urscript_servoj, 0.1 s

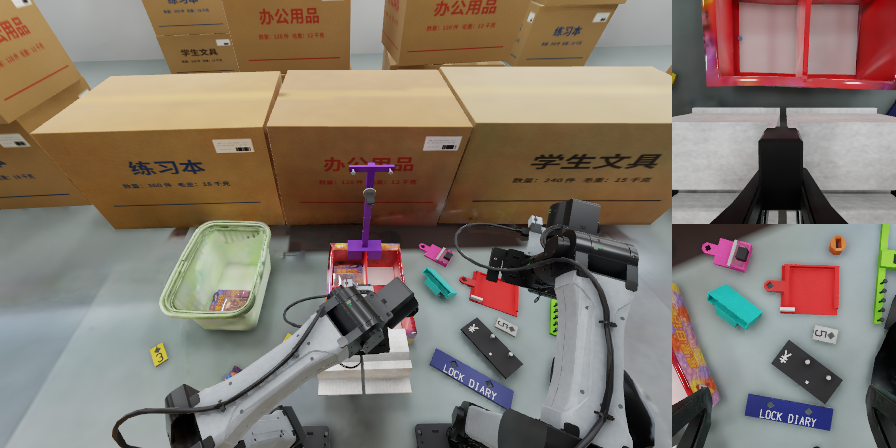R joints -24 75 95 -83 -1 -1, 250 -308 296, 42 -17 -89, -38 -93 0, 98. L joints -56 73 76 -80 -12 -54, 164 26 208, 30 -6 -95, 0 -100 6, 20. Camera -71 69 822, 68 1 -73, -1 -100 -2
servoj([-0.4163, 1.3122, 1.6557, -1.4431, -0.0148, -0.0242]) # right
rq_move(2) # right
servoj([-0.9697, 1.2734, 1.3197, -1.3966, -0.2174, -0.9495]) # left
rq_move(203) # left

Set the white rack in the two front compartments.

rq_move(0) # right
servoj([-0.8932, 1.4453, 1.7051, -1.5833, -0.1653, -0.9823]) # left
rq_move(238) # left
